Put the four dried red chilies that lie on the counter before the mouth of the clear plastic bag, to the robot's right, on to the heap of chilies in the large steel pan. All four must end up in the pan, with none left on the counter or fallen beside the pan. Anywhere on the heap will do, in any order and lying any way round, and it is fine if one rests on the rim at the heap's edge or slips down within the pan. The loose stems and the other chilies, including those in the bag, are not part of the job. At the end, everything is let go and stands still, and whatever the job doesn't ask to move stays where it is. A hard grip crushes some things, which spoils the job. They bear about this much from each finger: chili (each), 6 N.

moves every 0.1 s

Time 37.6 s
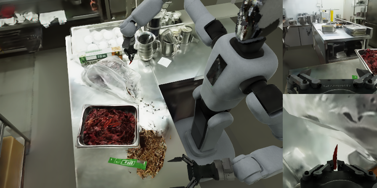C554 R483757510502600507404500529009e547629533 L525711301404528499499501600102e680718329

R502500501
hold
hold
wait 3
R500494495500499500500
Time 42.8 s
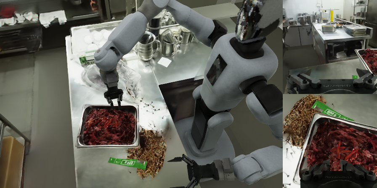C554 R469719384507596474404499473023e517617468 L525711301404528499499501600102e680718329

R505491509
R503497505
R502500503
R501501502
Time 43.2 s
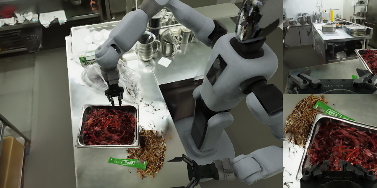C554 R470717385507596474404500472023e518615470 L525711301404528499499501600102e680718329

R501500502
R501500502
R501500502
hold
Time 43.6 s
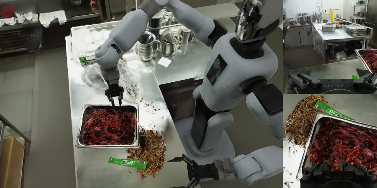C554 R470717385507596474404500473023e518615470 L525711301404528499499501600102e680718329

hold
hold
hold
hold
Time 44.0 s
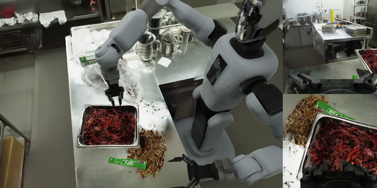C554 R471717385507596474404500473023e518615470 L525711301404528499499501600102e680718329

hold
hold
hold
hold
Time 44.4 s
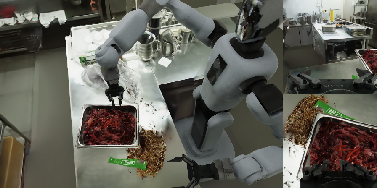C554 R471717385507596474404500473023e518615470 L525711301404528499499501600102e680718329

done
